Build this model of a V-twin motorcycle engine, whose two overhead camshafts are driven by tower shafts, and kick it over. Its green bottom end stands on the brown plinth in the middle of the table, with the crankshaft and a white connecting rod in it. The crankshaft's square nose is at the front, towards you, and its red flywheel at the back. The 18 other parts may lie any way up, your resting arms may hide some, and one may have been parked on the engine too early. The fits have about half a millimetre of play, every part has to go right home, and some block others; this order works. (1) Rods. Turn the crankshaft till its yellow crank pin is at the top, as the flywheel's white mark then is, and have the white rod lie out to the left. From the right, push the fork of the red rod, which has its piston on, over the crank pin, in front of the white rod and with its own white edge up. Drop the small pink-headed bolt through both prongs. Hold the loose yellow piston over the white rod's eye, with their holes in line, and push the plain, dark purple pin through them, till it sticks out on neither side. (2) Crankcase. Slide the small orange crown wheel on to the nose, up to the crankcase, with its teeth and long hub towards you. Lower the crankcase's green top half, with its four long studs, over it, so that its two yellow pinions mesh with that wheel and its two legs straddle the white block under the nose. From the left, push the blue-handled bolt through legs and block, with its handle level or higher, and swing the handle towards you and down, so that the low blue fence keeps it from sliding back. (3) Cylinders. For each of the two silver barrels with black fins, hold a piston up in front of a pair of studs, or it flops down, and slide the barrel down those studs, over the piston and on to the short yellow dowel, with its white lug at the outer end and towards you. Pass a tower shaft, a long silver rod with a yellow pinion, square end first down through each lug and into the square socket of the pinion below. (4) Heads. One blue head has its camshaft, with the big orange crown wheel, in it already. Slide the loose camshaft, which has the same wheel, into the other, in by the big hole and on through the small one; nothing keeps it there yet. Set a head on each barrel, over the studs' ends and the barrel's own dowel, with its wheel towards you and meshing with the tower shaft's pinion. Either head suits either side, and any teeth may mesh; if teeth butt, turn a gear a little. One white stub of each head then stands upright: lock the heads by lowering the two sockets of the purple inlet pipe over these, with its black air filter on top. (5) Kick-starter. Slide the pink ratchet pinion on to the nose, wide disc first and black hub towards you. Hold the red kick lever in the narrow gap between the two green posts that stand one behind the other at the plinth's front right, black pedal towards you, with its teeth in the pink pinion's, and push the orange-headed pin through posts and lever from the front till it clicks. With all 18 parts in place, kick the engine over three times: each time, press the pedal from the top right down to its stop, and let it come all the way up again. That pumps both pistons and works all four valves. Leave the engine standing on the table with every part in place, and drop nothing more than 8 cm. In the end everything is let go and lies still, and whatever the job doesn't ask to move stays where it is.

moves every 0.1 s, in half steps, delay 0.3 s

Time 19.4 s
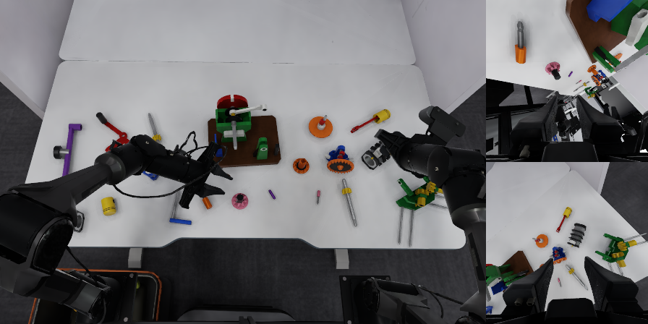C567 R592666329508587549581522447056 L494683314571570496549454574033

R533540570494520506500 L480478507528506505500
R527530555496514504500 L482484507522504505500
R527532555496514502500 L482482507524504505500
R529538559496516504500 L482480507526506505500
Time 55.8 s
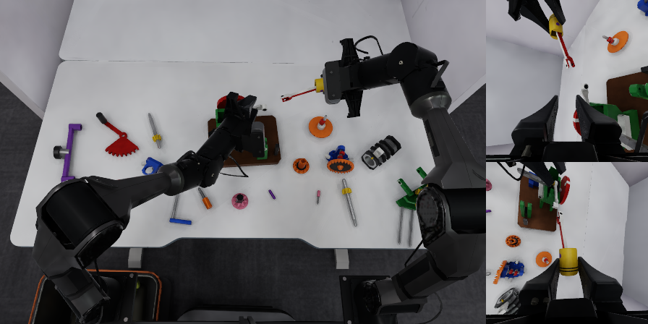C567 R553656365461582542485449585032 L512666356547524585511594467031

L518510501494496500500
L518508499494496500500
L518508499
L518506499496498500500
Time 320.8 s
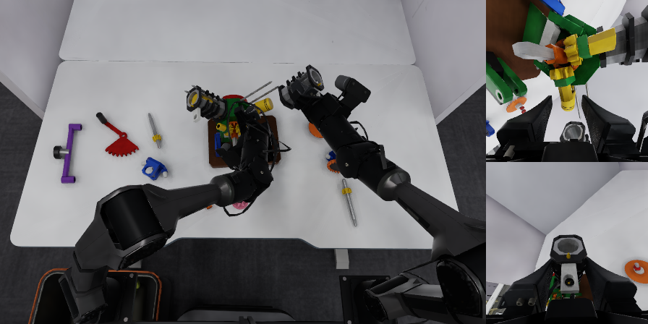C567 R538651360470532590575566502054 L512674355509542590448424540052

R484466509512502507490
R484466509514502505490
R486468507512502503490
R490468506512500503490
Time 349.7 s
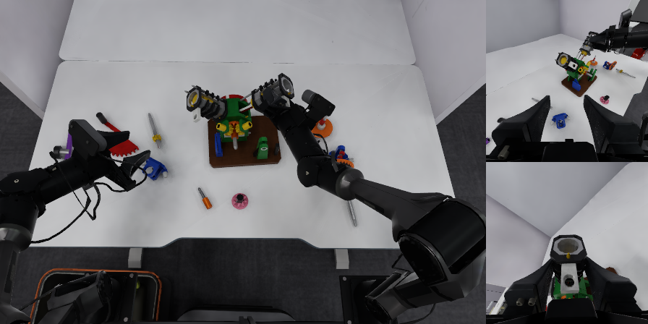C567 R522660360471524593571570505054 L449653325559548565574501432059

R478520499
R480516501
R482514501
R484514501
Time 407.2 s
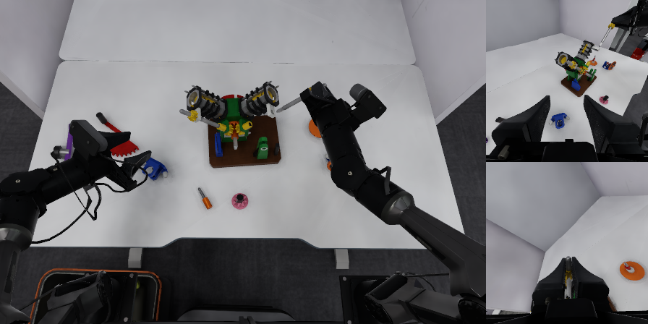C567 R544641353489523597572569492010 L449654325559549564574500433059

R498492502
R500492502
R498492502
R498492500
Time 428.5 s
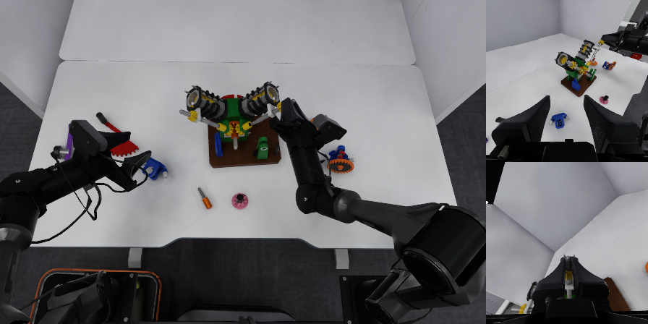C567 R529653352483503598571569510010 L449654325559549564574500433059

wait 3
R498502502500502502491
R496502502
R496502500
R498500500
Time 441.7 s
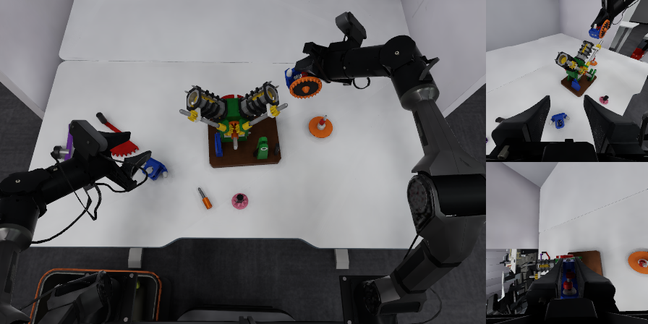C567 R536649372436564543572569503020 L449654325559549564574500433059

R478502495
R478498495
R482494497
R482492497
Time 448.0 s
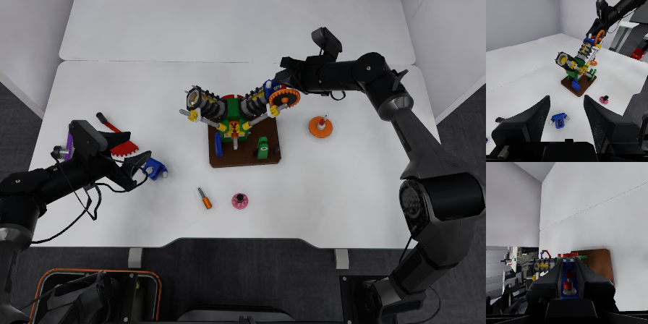C567 R525656369435563543571570505020 L449654325559549564574500433060

R494506500
R494506500
R494506500
R496506498
R500500500500500500490
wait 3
R500500500500500500523
R500500500500500500523
R500500500500500500518
R508500502
R512500503
R512500503
R508500502
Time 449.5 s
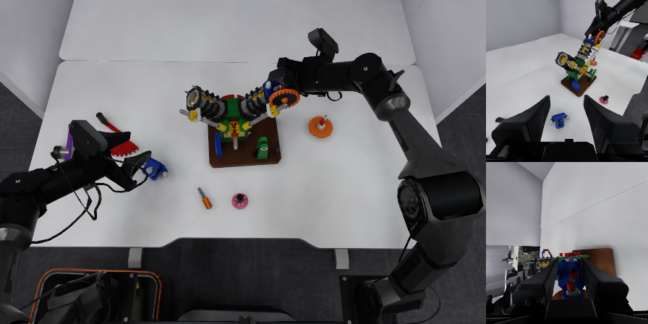C567 R524656369434563542570571505041 L449654325559549564574500433060

R508500502
R506500502
R504500500
hold
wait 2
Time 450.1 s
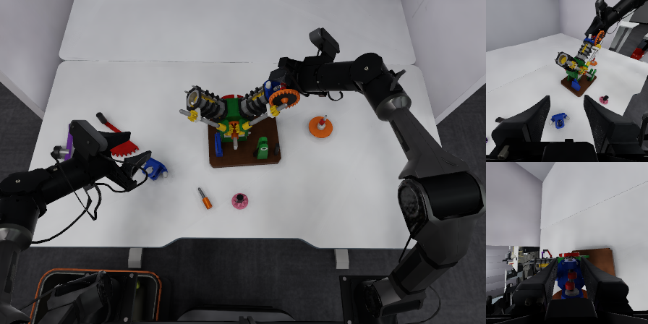C567 R524656369434563542571571504041 L449654325559549564574500433060

R514488491 L502506494495490512500
R527476485 L503512488489482525500
R541464488506504498500 L499522484486472533500
R546458492512508493500 L489526486488468539500
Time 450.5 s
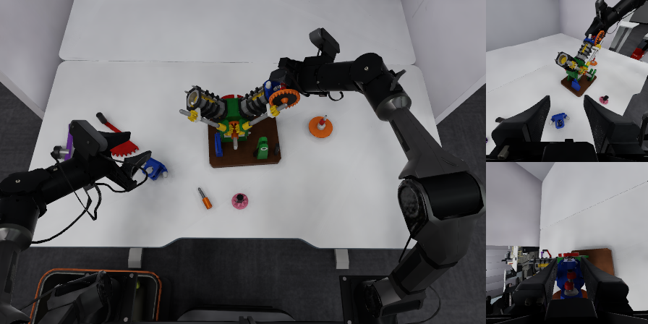C567 R525656369435563542571570504041 L450654325558550564574500433060

R553480513517516483500 L484534491492466536500
R560502533523524477500 L484542493496468534500
R564530547523528473500 L478554499499470528500
R564546547521528473500 L474562507501472524500
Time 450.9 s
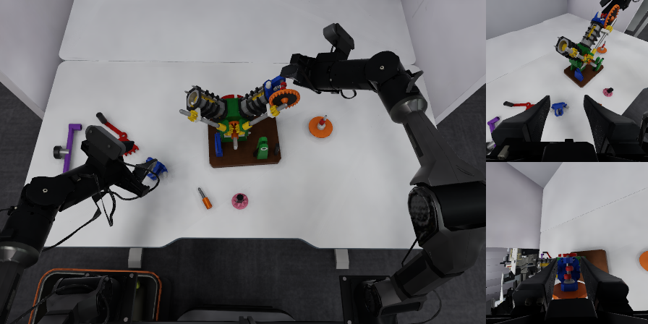C567 R532650368439562549574568505041 L451660321538566565581509443060

R548540536515520479500 L479548511505480516500
R539542528513516481500 L487552515504488506500
R537550522511516479500 L495562516502494500500
R539560522511516477500 L499572516500498496500
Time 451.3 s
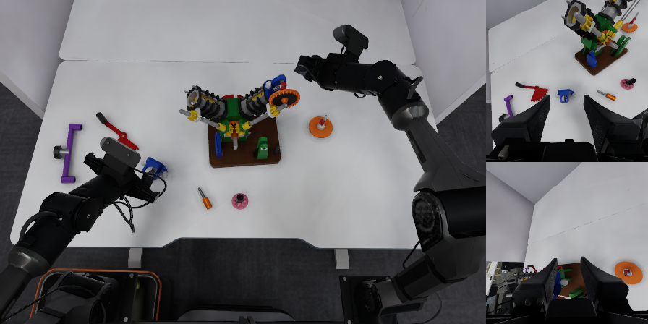C567 R543656375457564564583555501041 L446671320516573566587521456060

R529550517507512482500 L501552514502498494500
R525556515509510482540 L495550518502500490500
R525562513511510481540 L489550525503500488500
R516550509509508486537 L493538518501504486500
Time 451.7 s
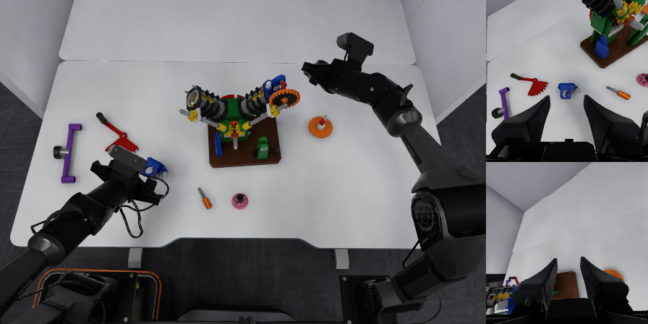C567 R550663379470563571589545497041 L445683321513576564588520458060

R518554509509506482517 L495544518499508484500
R512538505507504486506 L503532512499508486500
R518552501509506482500 L508524510495510484500
R524568495511506477500 L510514510493512480500
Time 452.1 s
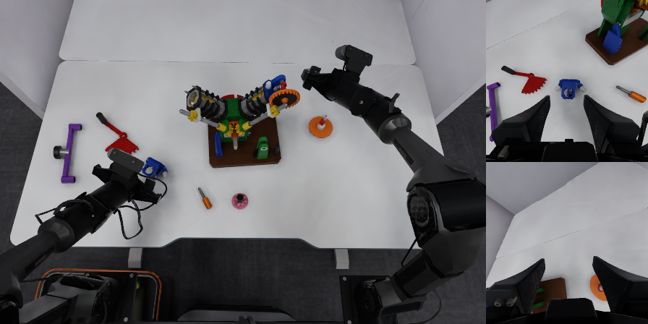C567 R554670380479562576593537495092 L442691324516576563590515459060

R530580493513508473500 L510512510489514479500
R527584485513502471500 L515502511493514484500
R523584477515500473500 L514494509498510490500
R519582469515496475500 L512492507502506494500
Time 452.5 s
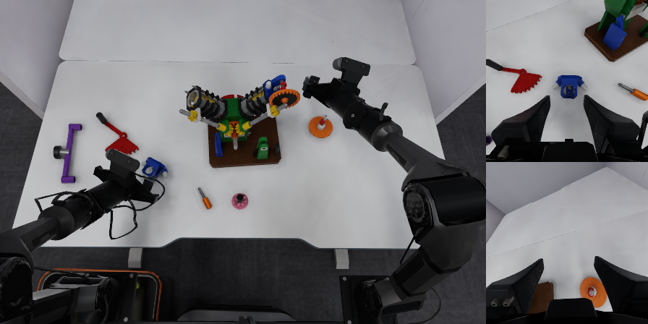C567 R559680380489559580596526494092 L441697324525578558589505455060

R509560478513494481500 L510492508504504494500
R503554470509492486500 L508490508504502496500
R500550464509490486500 L508490508504502496500
R500552458507490488500 L506492508
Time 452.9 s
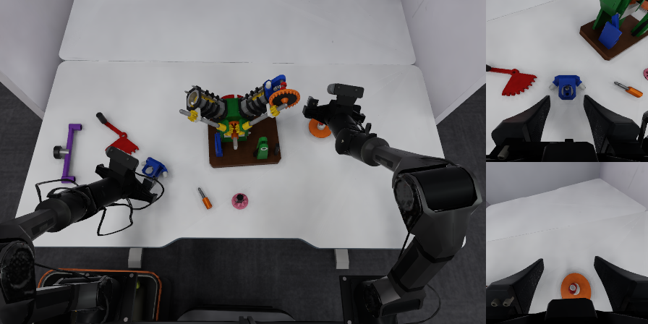C567 R563693375497554584599512496092 L442697324529578555588501453060

R498548462506492490500 L506494506
R499538470504494492500 L504496504
R497528476504494494500
R495524478502492494500
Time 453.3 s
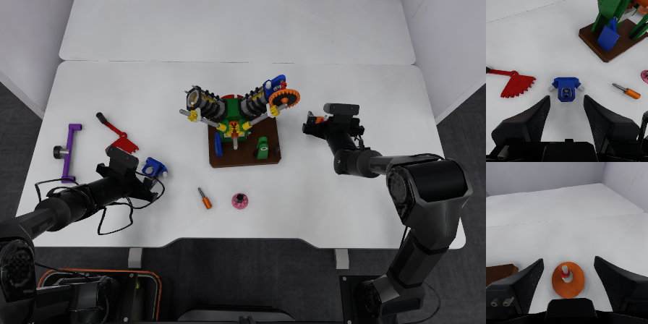C567 R564700369497551586600504501092 L442696325530577556588500452060

R493520478500492496500
R493520480500494496500
R493520480
R495520480500496498500
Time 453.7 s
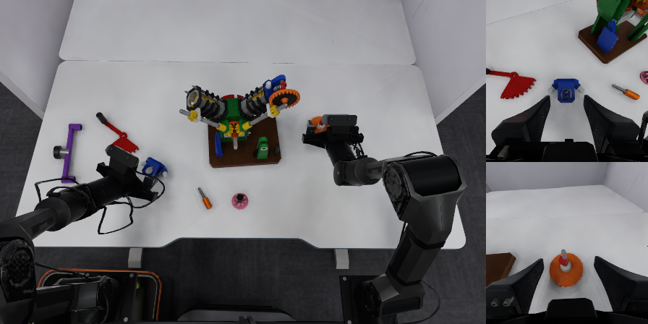C567 R564703366496549587600501504092 L442696325530577556588500452060

R495518480500494498500
R495516484
R496512490
R498510494
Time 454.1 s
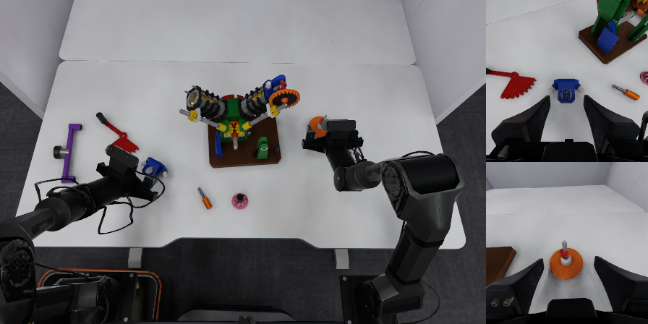C567 R564705363495549587600500506092 L442696325530577556588500452060

R500510494
R500510494
R500510494
R500508496
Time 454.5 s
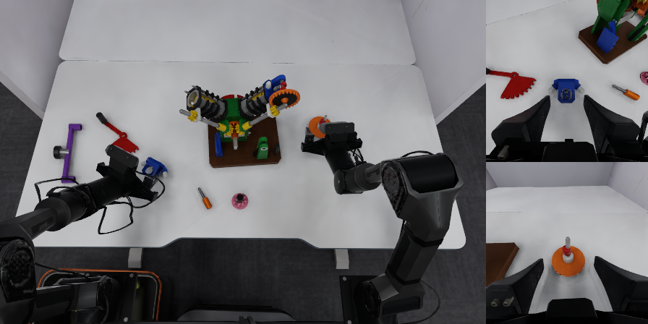C567 R563705362493548587600499508092 L442696325530577556588500452060

R500504498
hold
hold
hold
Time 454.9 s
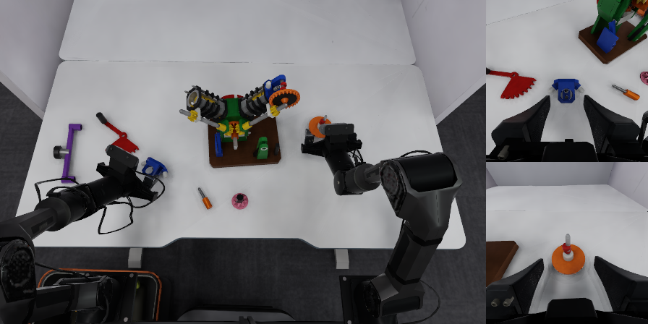C567 R563706362493549587600499508092 L442696325530577556588500452060

R498506510 L504508506
R497512518 L507516512
R497512524 L509520514
R497504524 L509514512
R497502522 L510510510
R497504520 L512510509
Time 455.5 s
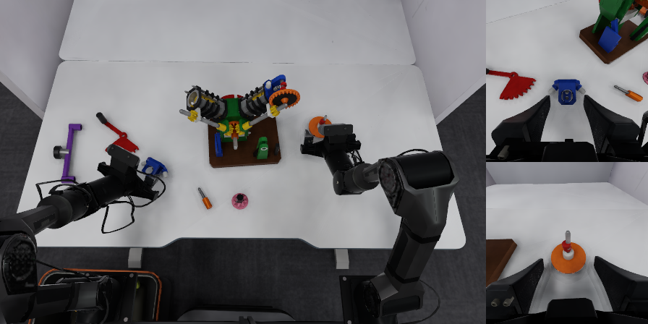C567 R563708363493550586600499508092 L443698327530577556588500453060

R497504518 L512510507
R497504520 L510512508
R497504522 L510512510
R497502516 L510508506
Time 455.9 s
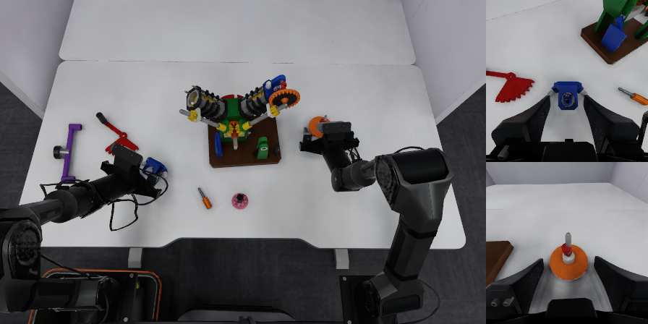C567 R563709365493549587600499508092 L443700328529577556588501453060

R498502510 L508502504
R498500506 L506500500
R498500506 L506500500
R498498506 L506500500
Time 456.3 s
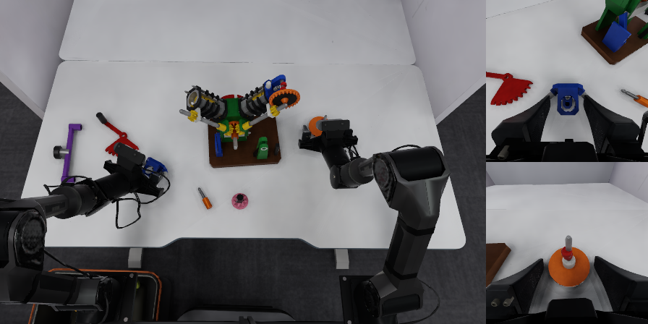C567 R563710367493549587600499508092 L444702329529577556588501453060

R498498506 L506500500
R498498504 L506500500
hold
hold
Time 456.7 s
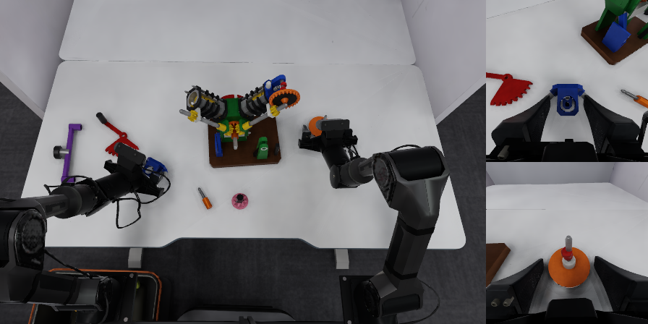C567 R563710368493549587600499508092 L444702329530577556588500453060

hold
hold
R500498500500500500460 L500500500500500500460
R500498500500500500460 L500500500500500500460
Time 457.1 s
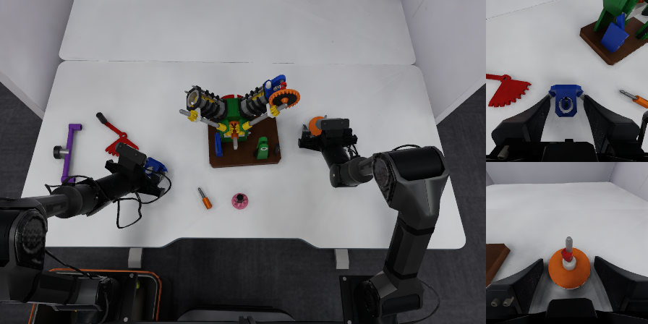C567 R563710368493549587600500508092 L445702329530577556588500452060

R500498500500500500460 L498500500500500500460
R500498500500500500460 L500500500500500500469
R500498500500500500460 L500500500500500500469
R500498500500500500460 L500500500500500500469
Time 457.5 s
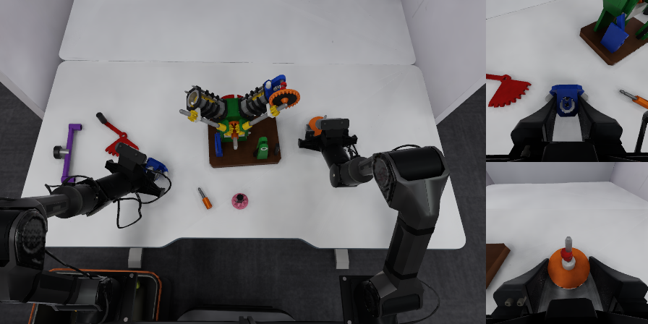C567 R563710368493549587600500508071 L445701329530577556588500452032

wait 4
R500476500 L500476500
R498452498 L502452500
R498450498497512512490 L499452512505508512490
R502462498491522522490 L493466524511516525490
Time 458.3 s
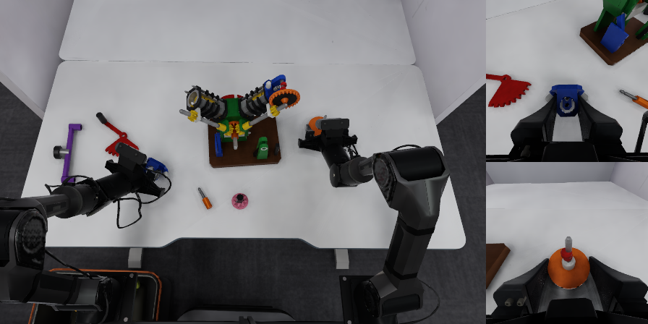C567 R563710368493550586600500508071 L445701329530577556588500453032

R504480496485530531490 L487480531514520535490
R504484498484534535490 L483486531514520539490
R502486502486536537490 L483490527512522543490
R502486504488534539490 L483494525510524546490
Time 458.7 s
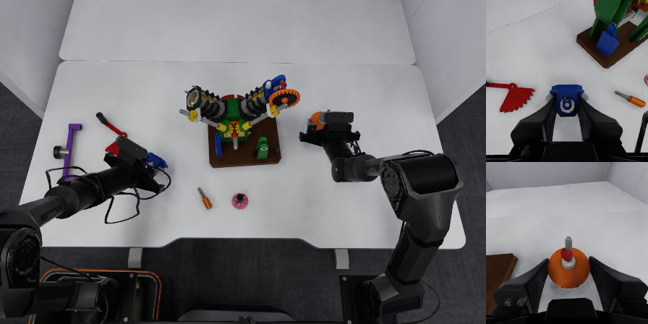C567 R563703368496553585600508500071 L446696332528578556584509446032

R504490504488534539490 L485498521508524546490
R504490502486532539490 L483500521506526546490
R506492502486532539490 L483500519506526548490
R508496502486534539490 L483498519504526548490
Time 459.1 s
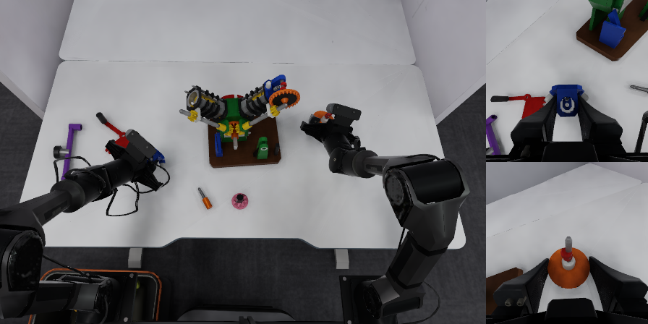C567 R563701368501560580594526480071 L445695336519579558571530436032

R508498502486532539490 L483498517504526548490
R510498504484532539490 L483496517502524548490
R508494504484530541490 L483496517500524548490
R502492506486528543490 L483496515500522548490
